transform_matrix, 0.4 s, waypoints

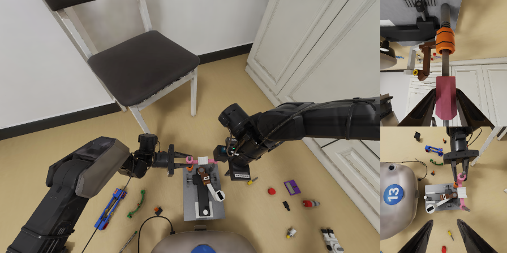R 349 -75 365, -7 19 -98, 100 -2 -7, 40. L 407 43 249, 4 -97 -24, 100 4 -1, 28. Camera 230 40 823, 51 0 -86, -1 -100 0
right matrix: 0.037 0.997 -0.066 0.349 0.982 -0.024 0.189 -0.075 0.187 -0.072 -0.980 0.365; gripper: 0.040
left matrix: -0.022 0.999 0.038 0.407 0.239 0.042 -0.970 0.043 -0.971 -0.012 -0.240 0.249; gripper: 0.028

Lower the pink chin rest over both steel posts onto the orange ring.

right matrix: 0.037 0.997 -0.071 0.349 0.982 -0.024 0.186 -0.075 0.184 -0.076 -0.980 0.365
left matrix: -0.012 0.999 0.043 0.405 0.239 0.045 -0.970 0.043 -0.971 -0.001 -0.240 0.222; gripper: 0.012
